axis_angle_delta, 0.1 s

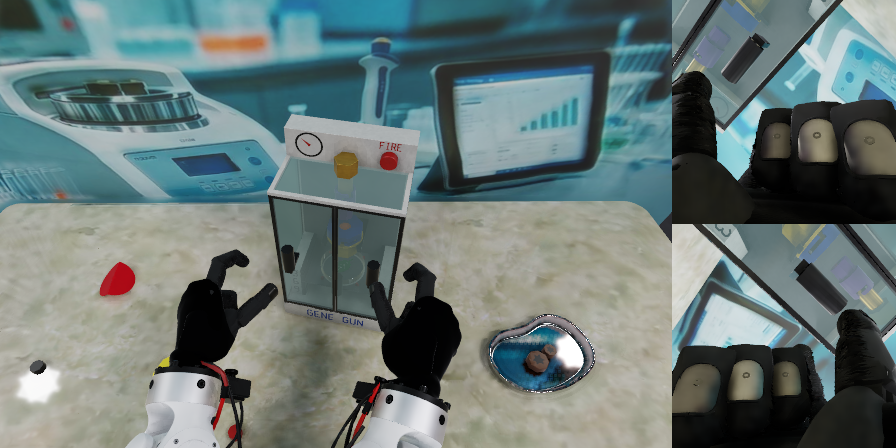R 426 -99 232, 90 43 -1, -43 90 -1, 34, tips -39 -104 212, -39 -158 211, -15 -109 143, -2 -110 132, 8 -111 124. L 443 101 218, 66 -75 0, 75 66 0, 50, tips -37 98 211, -37 168 211, -10 112 139, 3 112 130, 13 114 120. Camera 74 -14 715, 70 0 -72, -1 -100 0

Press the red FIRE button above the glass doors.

right position: 0.2 -3.2 3.3; rotation: -0.20 0.78 0.59 2.5; gripper: 4.7; thumb: -0.4 0.4 0.1; index: -0.4 -0.4 0.1
left position: -2.9 2.2 0.0; rotation: -0.03 0.00 1.00 2.0; gripper: 6.6; thumb: -0.6 -0.7 0.0; index: -0.6 0.6 0.0; little: 0.0 0.0 0.0
